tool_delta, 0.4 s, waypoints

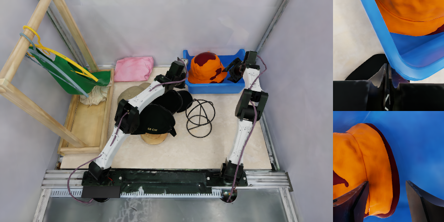R 359 894 779, -17 72 67, 64 60 -48, 60. L 82 869 692, 45 61 66, 88 -20 -42, 0. Camera 983, -2 87 50, 100 2 0

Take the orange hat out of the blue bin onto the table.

R502471484509501497502 L503501498499501500500
